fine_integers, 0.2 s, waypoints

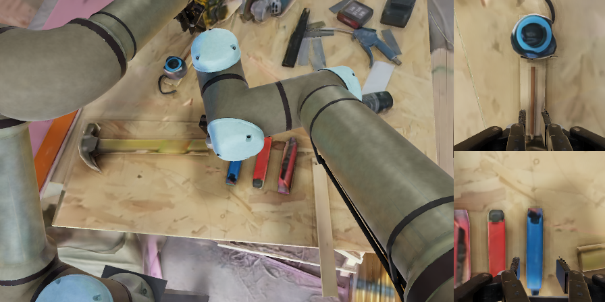R 409 81 103, -2 2 -100, 0 100 2, 47. L 762 298 101, -1 0 -100, 22 97 0, 20. Camera 96 -67 781, 38 21 -90, 22 -97 -13
40941,8074,10282,-13,-31218,-361,4675,76187,29836,10120,-3529,-31149,-42,2034

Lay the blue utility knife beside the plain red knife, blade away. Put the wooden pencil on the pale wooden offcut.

40969,8080,12240,34,-31297,-437,8672,76236,29884,12190,-3631,-31187,-43,6184
